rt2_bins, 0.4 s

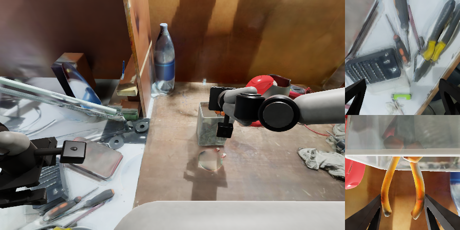R 496 -108 208, 82 -16 -55, 16 99 -5, 51. L 227 348 181, -1 5 -100, -97 -26 0, 89. Base. Camera 66 61 566, 70 0 -72, 0 -100 0

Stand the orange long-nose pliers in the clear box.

0 125 127 115 128 128 128 67 128 128 128 128 128 128 0 128 128 128
